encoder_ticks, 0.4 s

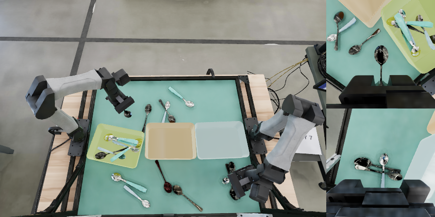R joints 60 88 51 -49 11 44, -203 -366 51, 2 20 -98, 94 34 9, 37. L joints 42 89 61 -61 12 87, 167 260 101, -15 -15 -98, -65 76 -2, 6. Camera -297 19 1019, 42 0 -91, -1 -100 -1
2734,3048,2627,1486,2170,2547,37,2526,3058,2742,1359,2186,3036,6

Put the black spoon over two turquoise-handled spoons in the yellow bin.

2745,3130,2609,1532,2224,2571,37,2398,2940,2686,1343,2154,2815,0
